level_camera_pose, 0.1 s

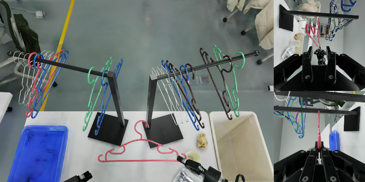R 175 891 148, -84 12 53, 13 99 -1, 6. L -214 886 83, 83 5 56, 0 -100 9, 39. Camera 1223, -1 88 48, 100 1 0
R544723287416512553513599499006 L446722271583505556500400509039

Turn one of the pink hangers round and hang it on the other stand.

R541722288414509550508600497000 L446722271583505556500400509040
